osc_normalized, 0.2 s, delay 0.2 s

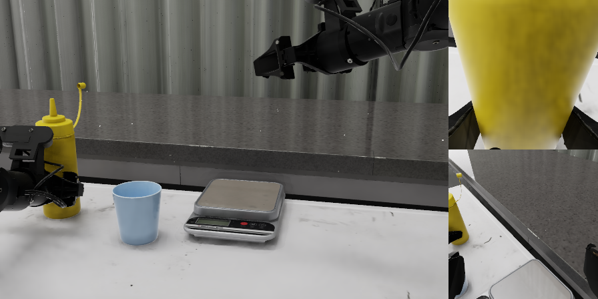R 446 -36 268, 53 80 -29, 83 -56 -1, 98. L 419 347 50, 93 11 -36, 11 -99 0, 62. Camera -270 -129 336, 93 24 -27, 25 -97 0

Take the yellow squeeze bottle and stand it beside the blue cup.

[0.000, 0.000, 0.000, 0.000, 0.000, 0.000, -1.00, 0.000, -0.002, 0.000, 0.004, 0.004, 0.002, -0.99]
